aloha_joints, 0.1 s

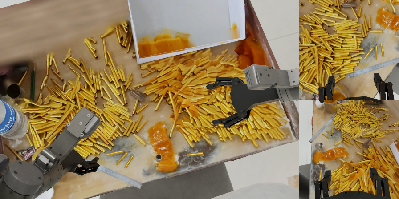R joints -13 56 -15 -106 22 2 54, 290 -132 134, 12 85 -51, 99 -14 0, 72. L joints -2 68 31 -134 -50 61 -4, 276 177 118, 26 -33 -91, -81 -59 -2, 72. Camera 152 57 993, 21 -6 -98, -28 -96 0
[-0.032, 1.191, 0.550, -2.345, -0.874, 1.071, -0.069, 1.00, -0.229, 0.975, -0.270, -1.848, 0.386, 0.032, 0.951, 1.00]

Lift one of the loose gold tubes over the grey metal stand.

[-0.100, 1.232, 0.635, -2.340, -0.891, 1.043, -0.072, 1.00, -0.199, 0.967, -0.296, -1.831, 0.370, 0.015, 0.984, 1.00]
